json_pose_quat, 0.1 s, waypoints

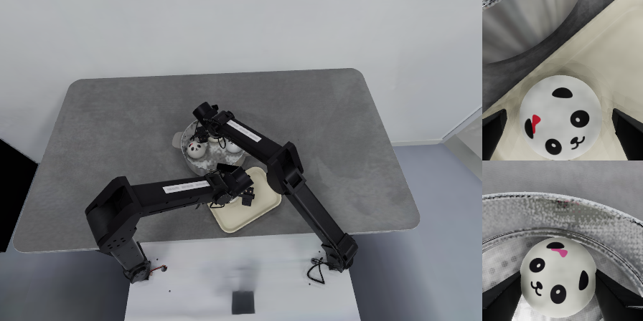R 487 73 28, 50 9 -86, 22 -98 2, 60. L 233 25 29, 38 -8 -92, -22 -97 -1, 92. Camera -98 -1 855, 49 -2 -87, -5 -100 0
{"right": {"position": [0.487, 0.073, 0.028], "rotation": [0.019, -0.959, -0.110, -0.261], "gripper": 0.060}, "left": {"position": [0.233, 0.025, 0.029], "rotation": [0.016, 0.974, -0.112, 0.197], "gripper": 0.092}}

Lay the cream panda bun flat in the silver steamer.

{"right": {"position": [0.487, 0.076, 0.029], "rotation": [0.026, -0.959, -0.116, -0.258], "gripper": 0.075}, "left": {"position": [0.234, 0.023, 0.026], "rotation": [0.017, 0.973, -0.116, 0.197], "gripper": 0.040}}
